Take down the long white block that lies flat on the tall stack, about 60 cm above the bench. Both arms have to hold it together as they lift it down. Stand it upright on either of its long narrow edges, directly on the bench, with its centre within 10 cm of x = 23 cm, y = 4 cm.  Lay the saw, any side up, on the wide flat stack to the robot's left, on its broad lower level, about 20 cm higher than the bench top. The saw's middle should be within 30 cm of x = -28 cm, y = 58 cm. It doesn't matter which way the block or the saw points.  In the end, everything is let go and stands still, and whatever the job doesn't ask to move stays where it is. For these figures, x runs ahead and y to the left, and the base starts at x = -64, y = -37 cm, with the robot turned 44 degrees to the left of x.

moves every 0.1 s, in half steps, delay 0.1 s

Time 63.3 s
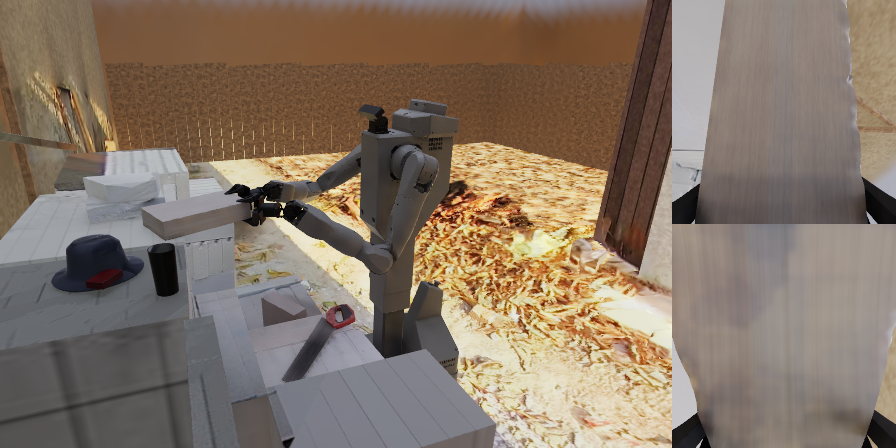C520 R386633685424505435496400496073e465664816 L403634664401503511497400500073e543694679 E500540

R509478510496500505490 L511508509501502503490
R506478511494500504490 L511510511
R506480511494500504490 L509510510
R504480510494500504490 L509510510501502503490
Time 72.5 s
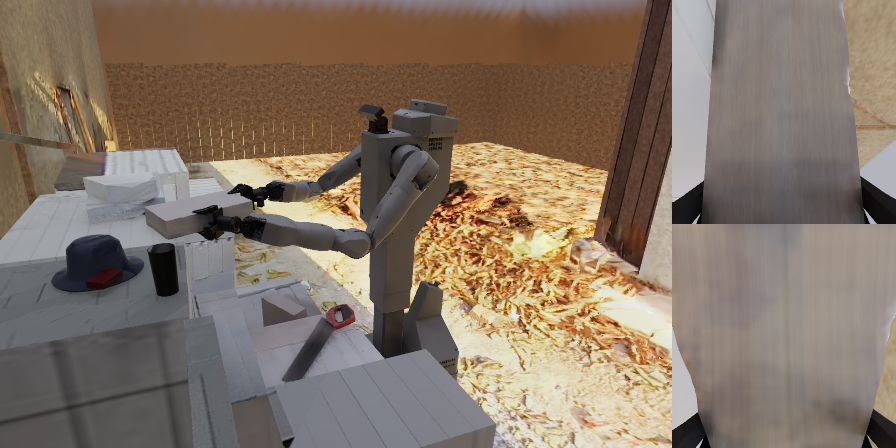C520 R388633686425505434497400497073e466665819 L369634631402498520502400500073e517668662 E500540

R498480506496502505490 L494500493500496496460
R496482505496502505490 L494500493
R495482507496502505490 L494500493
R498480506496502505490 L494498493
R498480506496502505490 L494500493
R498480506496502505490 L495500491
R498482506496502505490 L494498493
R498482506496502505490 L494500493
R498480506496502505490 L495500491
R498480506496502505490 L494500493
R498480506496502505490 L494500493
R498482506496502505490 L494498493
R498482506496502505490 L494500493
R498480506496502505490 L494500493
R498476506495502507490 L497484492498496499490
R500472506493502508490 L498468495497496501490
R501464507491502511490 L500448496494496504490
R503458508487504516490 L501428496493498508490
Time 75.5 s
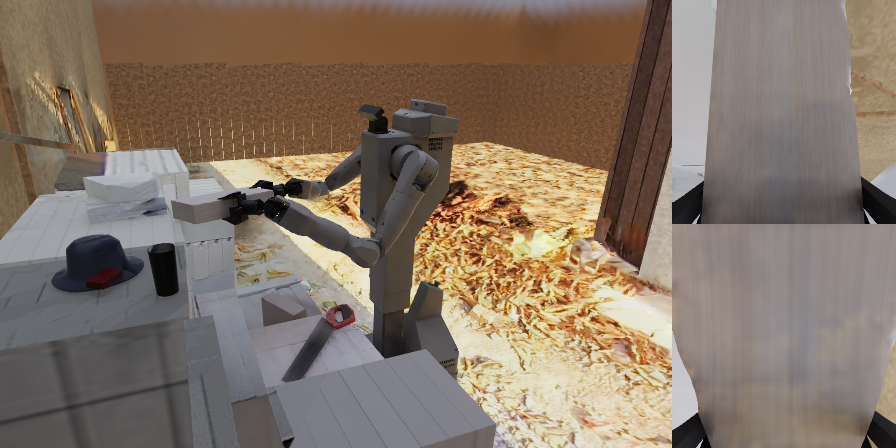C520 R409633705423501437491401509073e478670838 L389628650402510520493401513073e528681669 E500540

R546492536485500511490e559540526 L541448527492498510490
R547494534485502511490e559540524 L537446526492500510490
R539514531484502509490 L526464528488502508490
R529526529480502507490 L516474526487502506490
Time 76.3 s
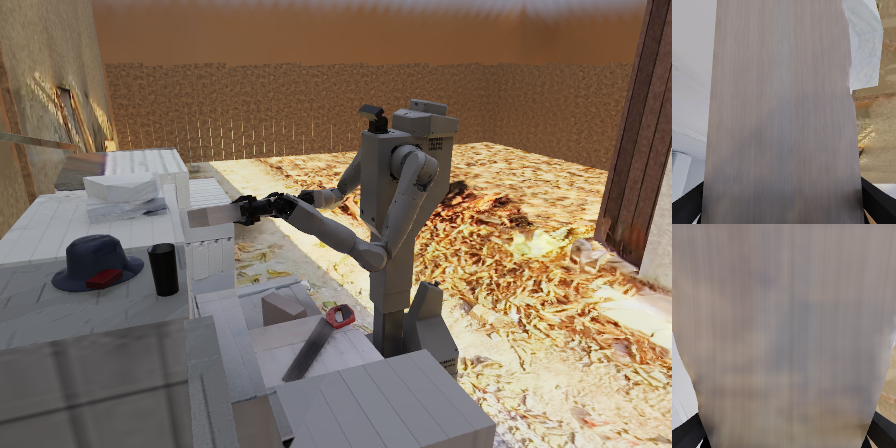C520 R419650717420499440481405527073e500683846 L397638664405524521483406530073e536687669 E500540

R511528515477506508490e572544486 L495476517484502507490
R509534514478506506490e575542480 L491480518483504506490e495488474
R510536513478506506490 L490482520483504506490e496486473
R507534514478506506490 L487484521483504504490
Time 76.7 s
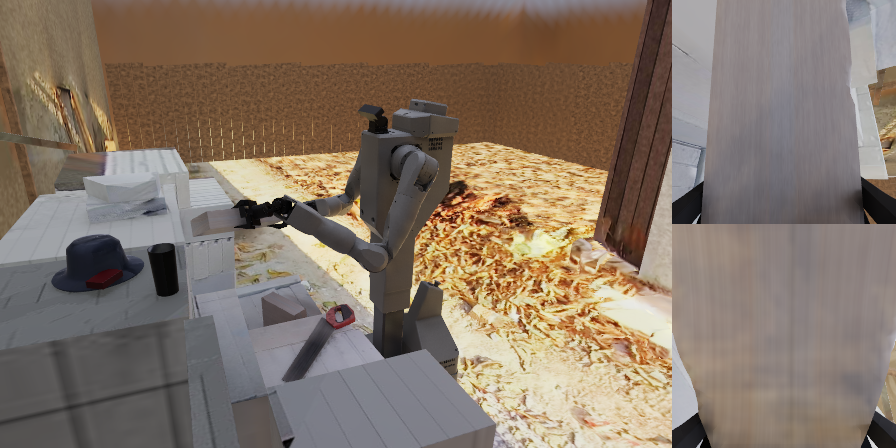C520 R421664719418497443477411539073e514691844 L396646669407532520479412543073e537687667 E500540

R507530516478508506490 L486478525483504506490
R507522516478508506490 L485472526483506506490
R505524515478508506490 L484476530483506506490
R504528517476508506490 L481480531481506503490
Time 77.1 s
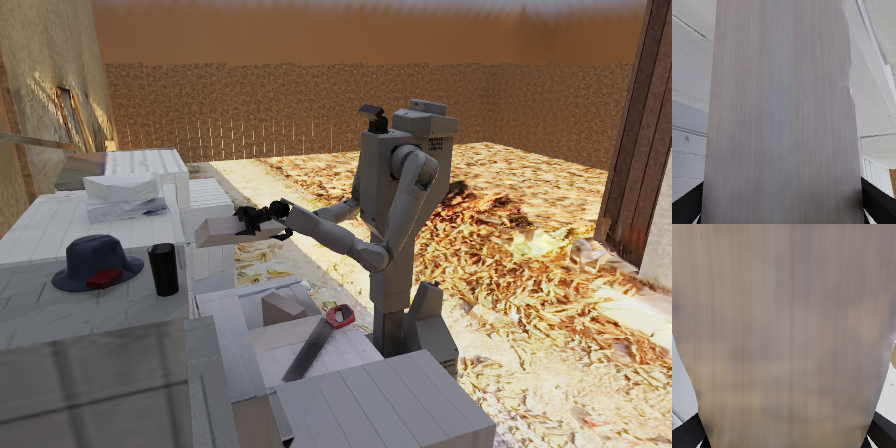C520 R422678722416496447472418551073e526695842 L394656674411541519474420554073e538686665 E500540

R504528517478508506490 L481482531483506504490
R505530515479508504490 L481484531483506504490
R503530514477508504490 L480488533481506503490
R501528513477508504490 L478486534481506503490
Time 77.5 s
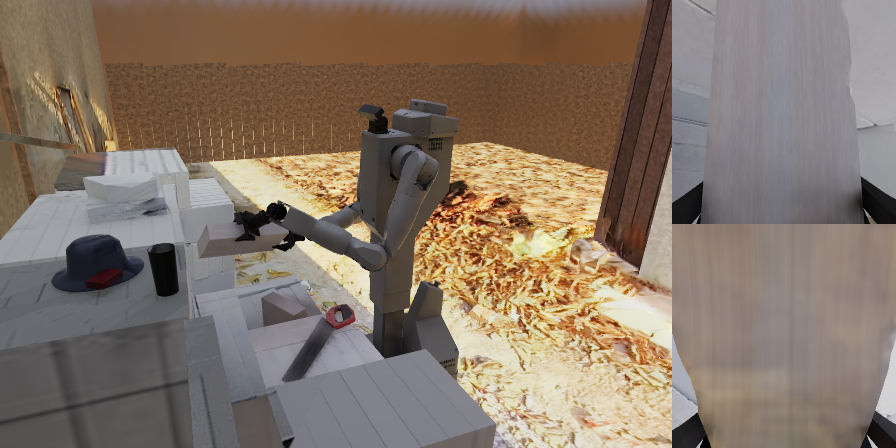C520 R424692724413495451469428562073e535699838 L393666681415550516471430565073e537685665 E500540

R502528516477510504490 L479488537481506503490
R502530516477508504490 L479490537481506503490
R500526515477510504490 L478488539484506502490
R502526516479510504490 L478492539484506502490
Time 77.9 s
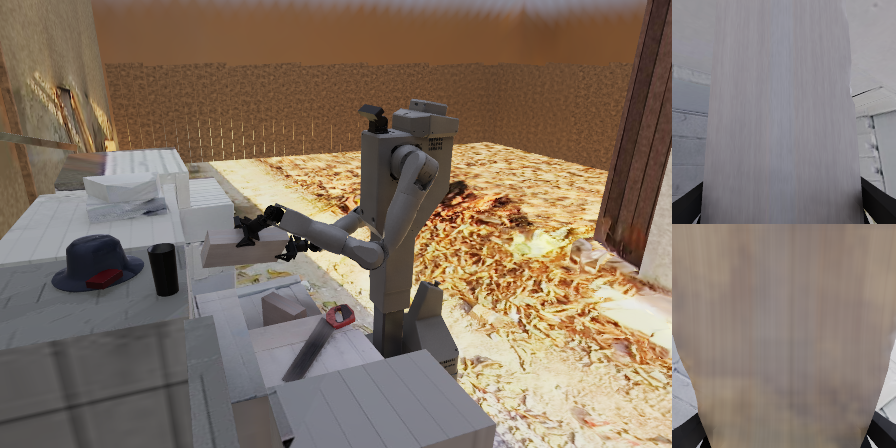C520 R426706726411495455467440572073e544701834 L391677688419558512470442575073e535685665 E500540

R502528516477508504490 L480494539481506503490
R501526518479508504490 L480492539483506504490
R501526518479508504490 L481496542483506504490
R502528516479508504490 L483496543483506504490
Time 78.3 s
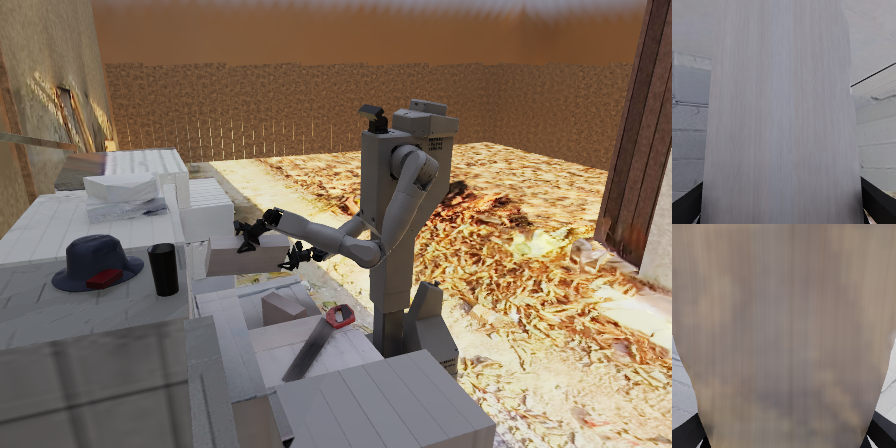C520 R428719729409495459467451581073e550702830 L390688696423563508470453583073e533684668 E500540

R502522516479508504490 L484492539485506505490
R504524517481508505490 L486494540485504505490
R504528517479508504490 L487498542483504504490e485502533
R502522516481508505490 L487494542485504505490e486502535
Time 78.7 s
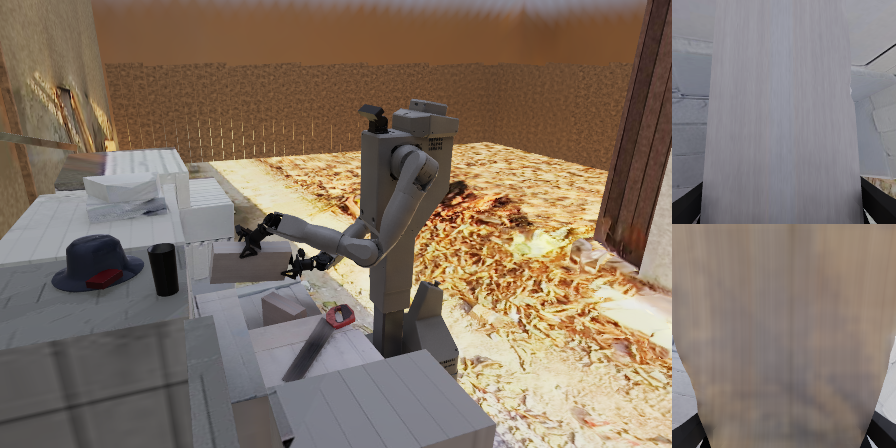C520 R432731731407494464468462587073e554703826 L391698704426567503472464589073e532685670 E500540

R506524517481508505490 L492496542485504505490
R510530519481508505490 L494504543484504507490
R509526516483508506490 L493502538486504507490
R509528514483508506490 L496502537486504507490e501510535
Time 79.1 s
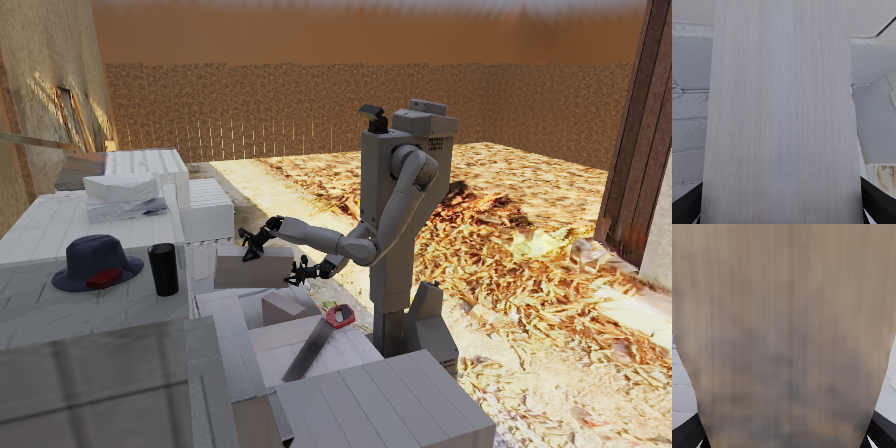C520 R435742735405493469472472592073e557704823 L393708713428569500475475593073e532686675 E500540

R509528514480506507490 L499504536484502507490e503512540
R507522514483506506490 L497498535486502507490
R507524516483506506490e514504465 L497500535488502508490
R507528514483506506490e515504457 L498504538486502509490
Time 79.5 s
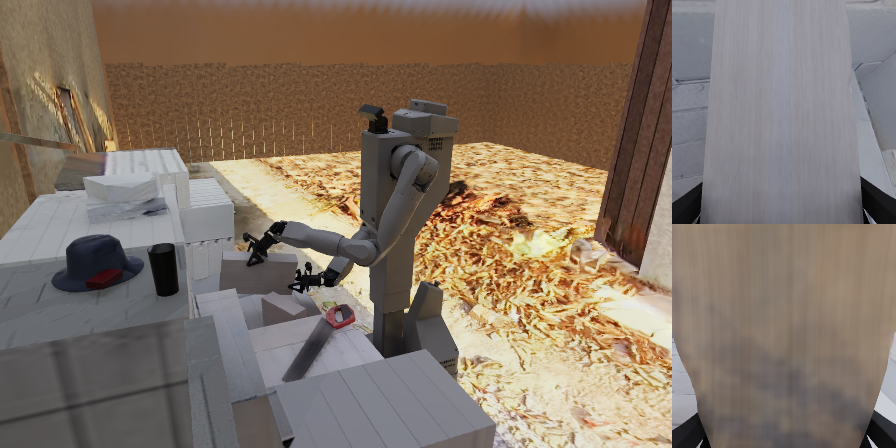C520 R440753738404491473475481595073e559704818 L396717721429570497479483596073e534689681 E500540

R509524510481506505490 L496500533484502509490e502508538
R512524509482506501490 L496510533485502505490e501508546
R509526514485506500490 L493516534488500502490
R502512512488504502490 L488500525491500505490
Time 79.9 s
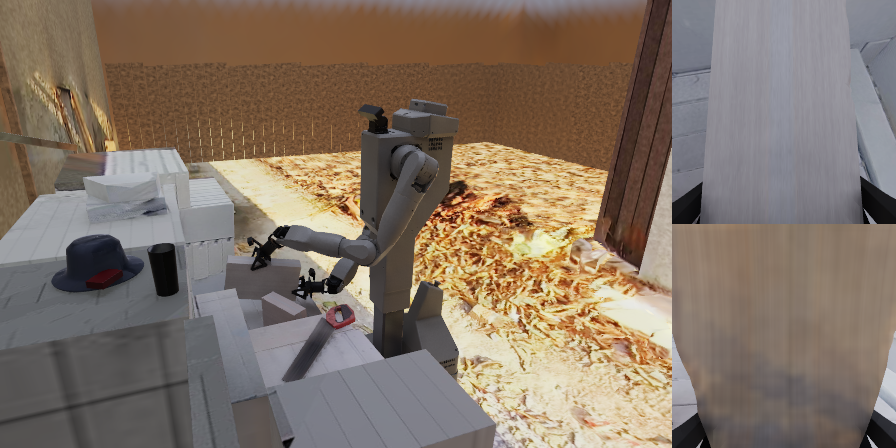C520 R444763740403491477478490597073e562705812 L399727728430572493482492598073e535691686 E500540

R501506509490504498490 L482502519493498501490
R501504509491504494490e514498493 L477510514495498496490
R501502509494504489490 L471516512497498492490
R501494509496504488490 L470514510497498490490
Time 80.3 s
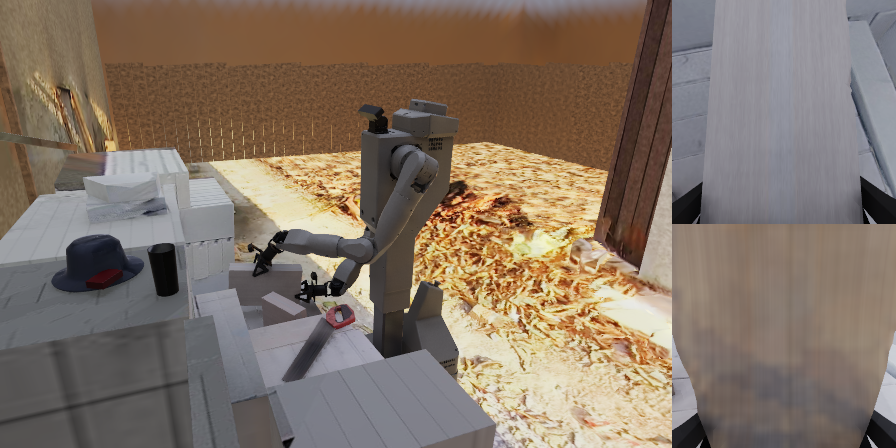C520 R447771743402499479479493598073e564705812 L399738731436577493483495598073e533690691 E500540

R498488506496502490490 L468508504499498491490
R491484507498502495490 L465500506500498496490
R483476504 L464478503
R480478501493502506490 L467470502498498506490
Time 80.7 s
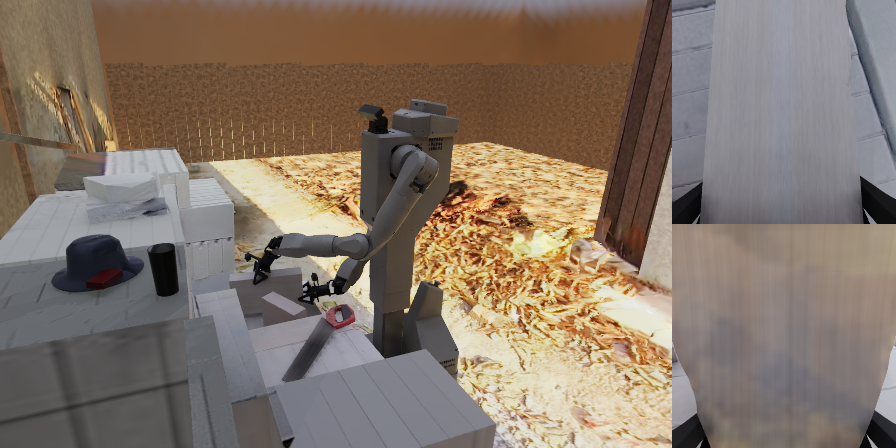C520 R451775744403511480479494598073e568704813 L399749733445584494483495598073e528687696 E500540

R481482499493502508490 L468472498497496507490
R481486499493502508490 L468474498497498507490
R481486499494502509490 L472472500496498509490
R481484499494502509490 L470472499496498509490
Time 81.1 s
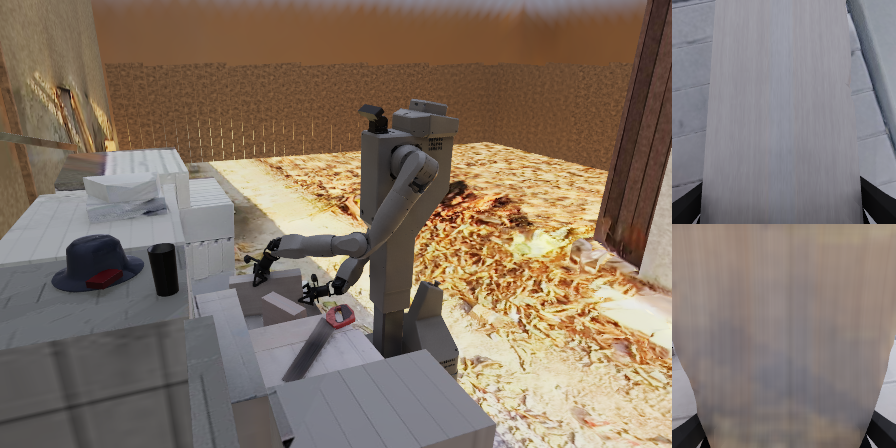C520 R450777744403512480479494598073e567704813 L399751733446584494483495598073e527687697 E500540

R482488497494502509490 L471476497496498509490
R500500500500500500490 L500500500500500500490
R500500500 L500500500500500500490
L498496495
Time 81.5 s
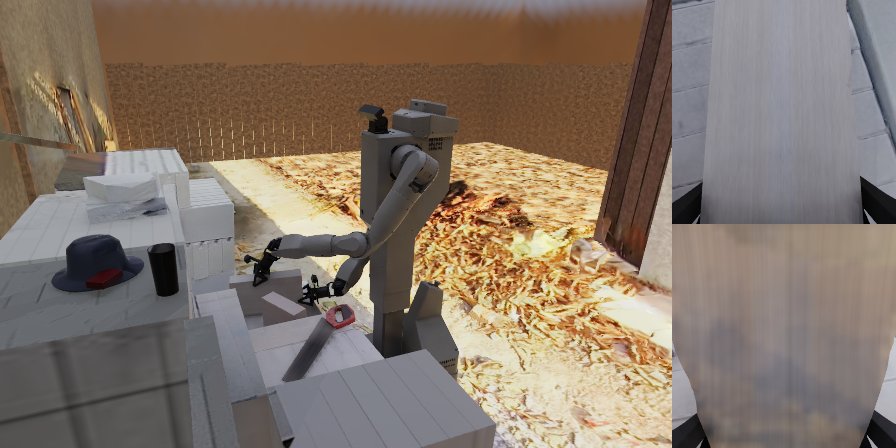C520 R450778744403512480480495598073e567704812 L399751733446584494483496598073e527686697 E500540

R498496499 L494496498
R498496499 L496496499
R498500499 L497500497
R497502501 L497502497
R498504499 L496504499
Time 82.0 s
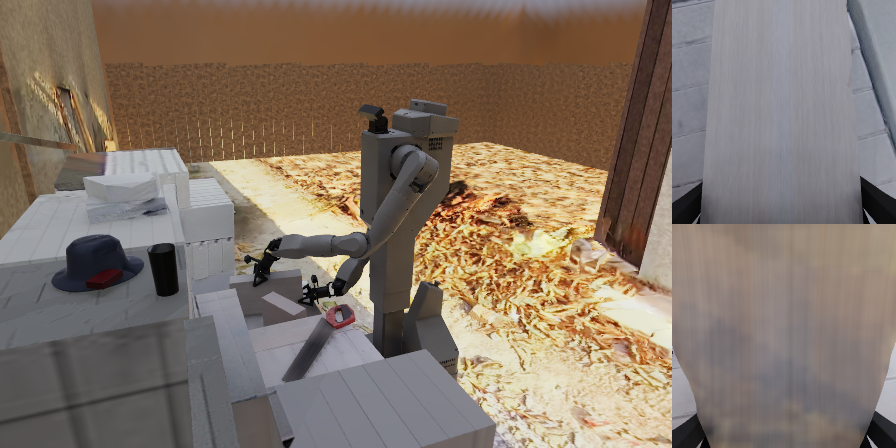C520 R450778744403512480480495598073e567704812 L399752733446584494483496598073e527687697 E500540

R498506499 L496508499
R498510499 L496510499
R498512499 L494512498e490492492
R496510499 L496512499e491494490
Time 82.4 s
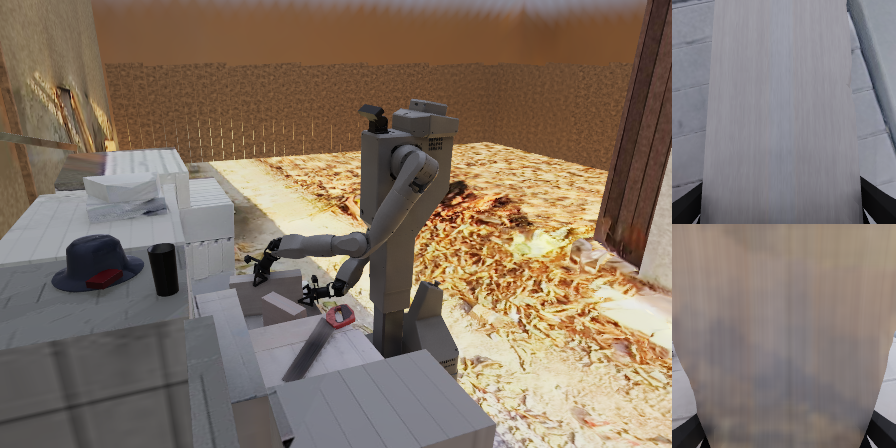C520 R450778744403510480480496598073e566704812 L399752734446584494483496598073e527686697 E500540

R497508497 L494508493
R499510497 L496510494
R497508497 L498510495
R497508497 L498510495
R499510497 L496510494
R497508497 L497512492
R497508497 L496510494
R497510497 L496510494
R499508497 L496510494
R499508497 L496510494
R497508497 L498510495
R499510497 L498510495
R499510497503500499518 L496510494501500503518
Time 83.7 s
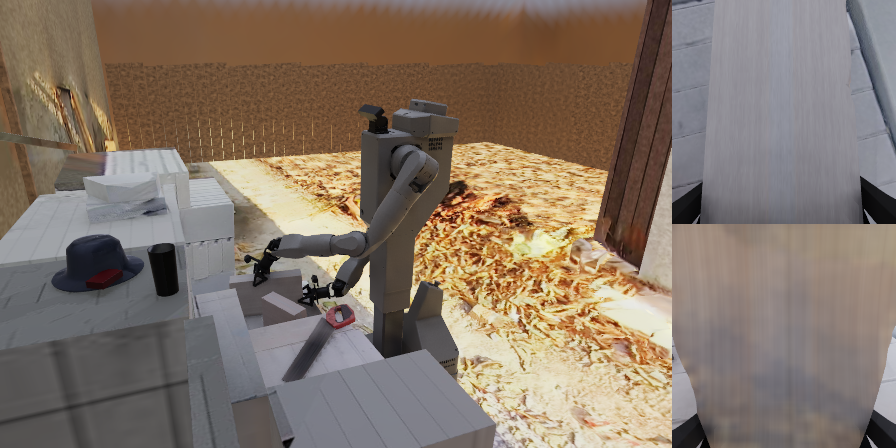C520 R450778744402509480480497598073e566704811 L399752734446584494483497599073e526685696 E500540

R499510497503500499518 L497512492502500501518
R500508496503498497516 L499512491500498500516
R509510495 L507514481494494498500
R517514496 L511520483493496497500
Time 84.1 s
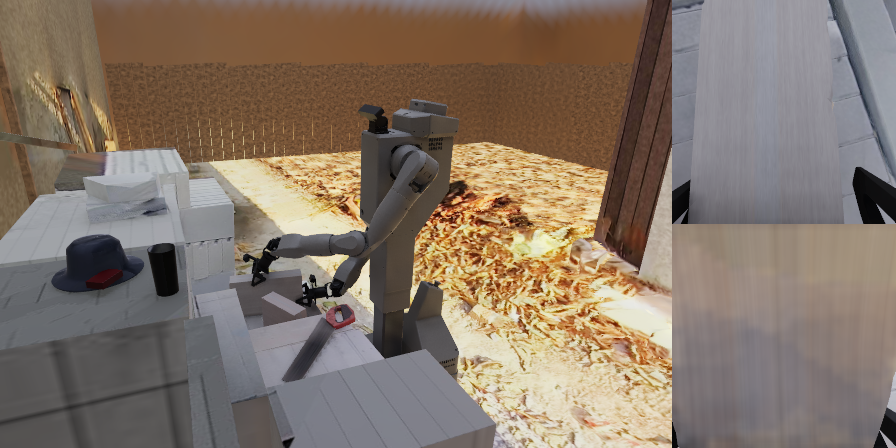C520 R447777744402508481480496598089e565705811 L397750735444583498485493599089e525685696 E500540

R518516499 L511522483493496497500
R518516499 L513522484493496497500
R532514500503498493500 L512506481494496498500
R549512502503498486500 L514488482495496496500
R566510507503498482500 L512470481493496497500
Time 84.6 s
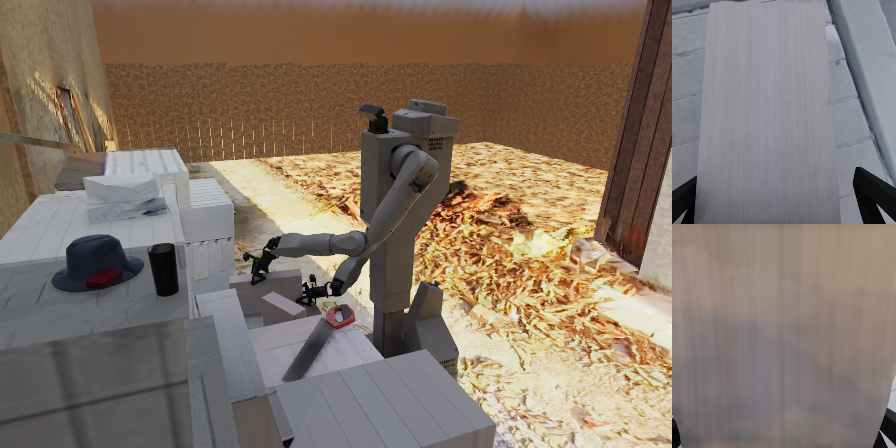C520 R448777745402510481480496598089e566704812 L396748735444583498485493599089e525685695 E500540

R574508508504498480500 L512462481492496499500
R570504509506498479500 L509462484493496506500
R558500506506498481500 L509474478492494510500
R539504500503498488500e519490527 L516508470490494504500e516510483
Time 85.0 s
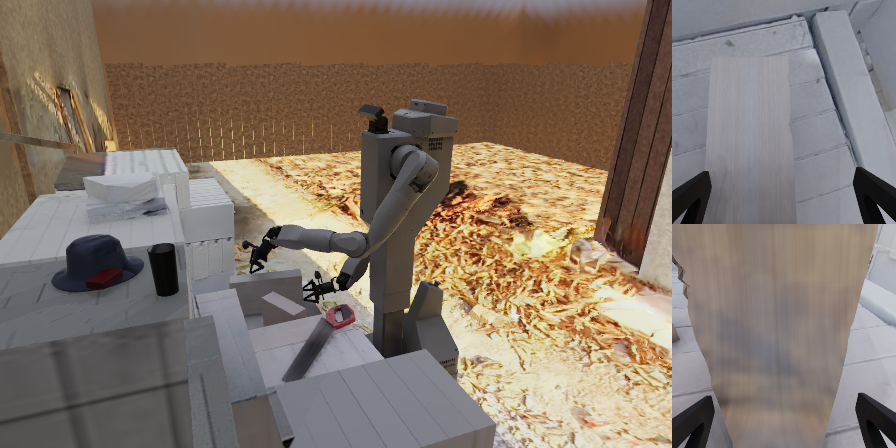C520 R458775747404522482480495598089e575702818 L395733739439579500487490599089e526685693 E500540

R533506498502498490500 L519520464489494500500
R523506501503498493500 L515520467490494498500
R519506501e500496517 L510518474492494499500e508506497
R533502504504500484500 L509512473491494501500
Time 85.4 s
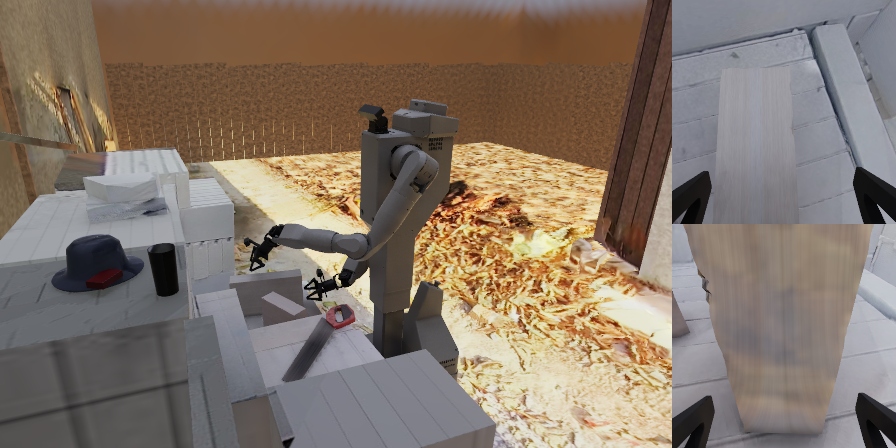C520 R461774747405526481479496598089e577700822 L395731737436577498487492599089e527686691 E500540

R529502503503498486500e506490533 L510516474491494501500e510506496
R538488502501498486500 L510508474490494503500
R533504503505498487500e502490533 L511518472491494501500e512508496
R528500500504498491500 L511524472492494499500
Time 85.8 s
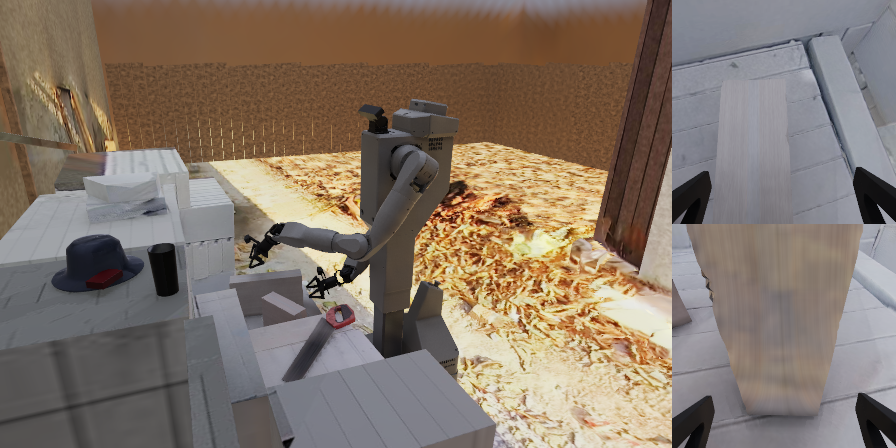C520 R464771748408534482479496598089e578699827 L395727737433574498487491599089e528686690 E500540

R525508502504498489500 L514532475493492495500
R519504501503498493500e500494517 L514534475493494495500e510506502
R522502498500498494500 L514532475493494495500
R523510503503498493500 L512532475491494494500
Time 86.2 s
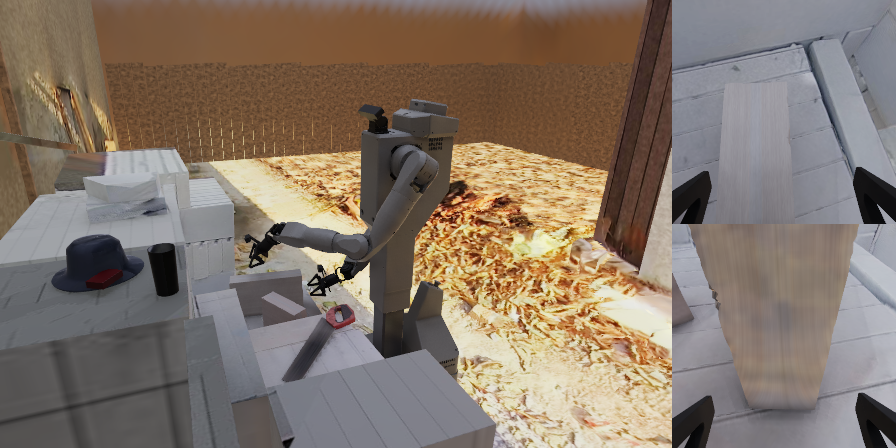C520 R466770748409537482479496598089e577698830 L395726737432574497487492599089e528686690 E500540

R521510502502498494500 L512532475491494494500
R520512499 L512530477493494495500
R518514499 L512530475493494495500
R518514499 L512530475493494495500
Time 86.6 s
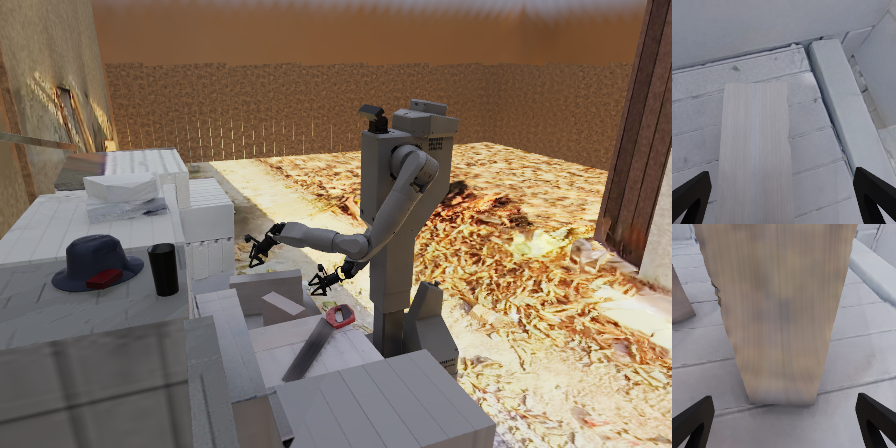C520 R466769748410538481478496598089e577698832 L395726737432574497487492599089e528686690 E500540

R518514499 L512530475493494495500
R518514499 L512530475491494494500
R518514499 L512530477491494494500
R518514499 L512530477493494495500
R513510501 L512530475493494495500
R509508499 L512530475493492497500
R505506498 L512528475493494497500
R505504498 L514530476493494495500
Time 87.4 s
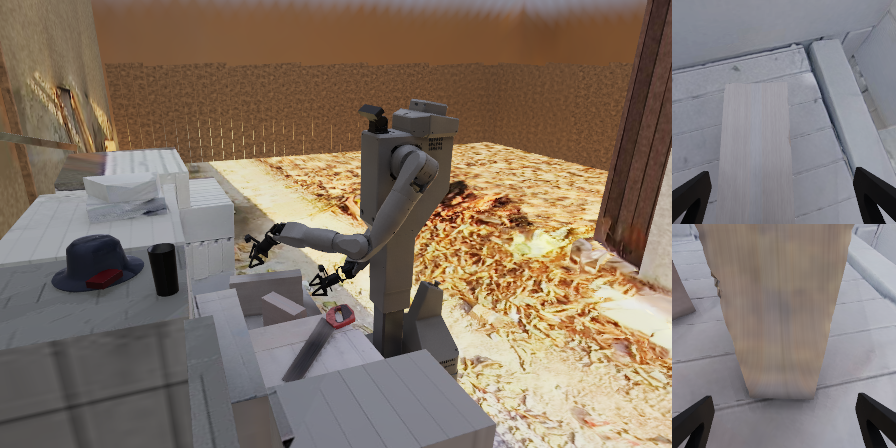C520 R467770748410539481478496598089e578698832 L394726737432573497487492599089e528686690 E500540

R504504500 L514530476491494494500
R505504498 L514532476491494494500
R503502497 L513532477493494495500
R503502497 L512532477493494495500
R503504497 L513532477491494494500
R503504499 L514532476491494494500
R504502500 L512532475493494495500
R504502500 L512530475493494495500
R503502497 L513530477491494494500
R500500500 L500500500500500500500
hold
L503512486
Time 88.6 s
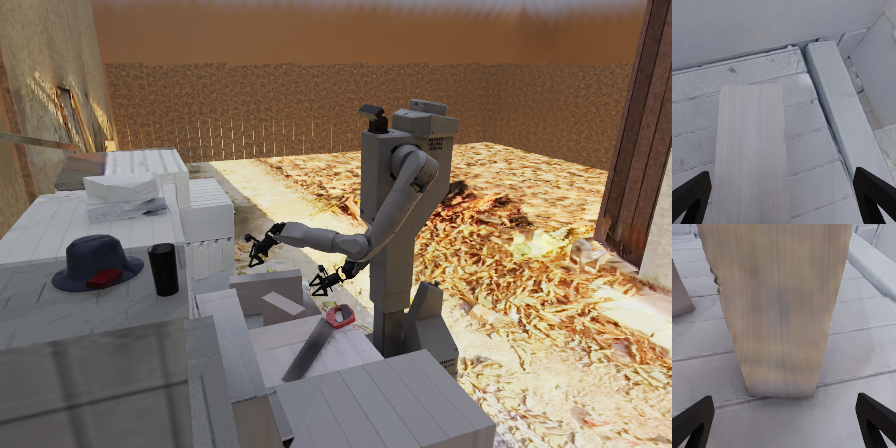C520 R468770748410540482478496598089e578698832 L394725739431573500489489599089e528686690 E500540

L507522473493494497500
L509528473491494494500
L510530474491494494500
L510528476493494495500
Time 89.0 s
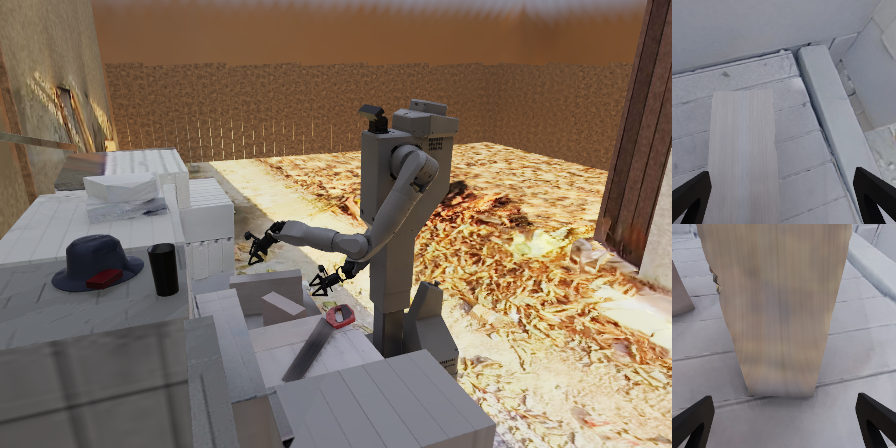C520 R468770748410540482478496598089e578698832 L394724740431572501490489599089e528686689 E500540

L508526475493492495500
L508526475493492495500
L509528473493494497500
L510528476493494497500
L510528476491494494500
